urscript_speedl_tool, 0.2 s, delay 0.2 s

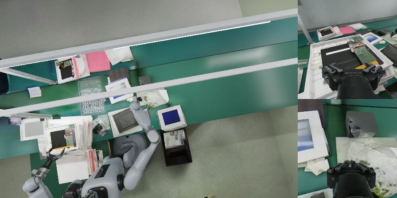R -122 1372 146, 11 90 43, 99 -15 5, 9. L -866 1101 -361, 17 60 79, 98 0 -21, 102. Camera 1454, -1 100 9, 100 1 0

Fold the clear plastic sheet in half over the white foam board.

speedl(in_tool([0.072, 0.118, -0.156, 0.14, 0.02, 0.06]), a=5) # right
rq_move(255) # right
speedl(in_tool([0.000, 0.000, 0.000, 0.00, 0.00, 0.00]), a=5) # left
rq_move(0) # left
